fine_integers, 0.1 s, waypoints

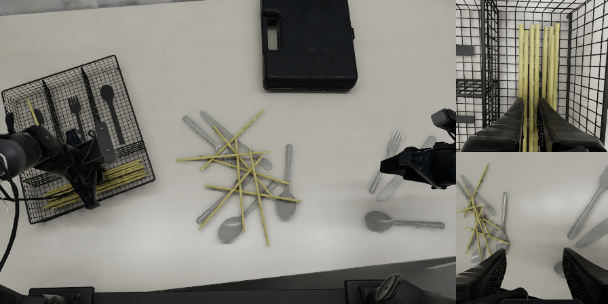R 234 -331 145, 24 49 -83, -5 -85 -52, 59. L 274 243 29, 11 -23 -97, -94 -33 -3, 14. Camera -2 0 849, 37 -3 -93, -3 -100 2
23442,-33128,14495,-25839,1528,-3026,5903,27425,24330,2868,24355,-17419,3441,1428

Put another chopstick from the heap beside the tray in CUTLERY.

23482,-33092,14589,-25866,1571,-3088,5954,27072,24344,2765,24390,-17198,3199,1439
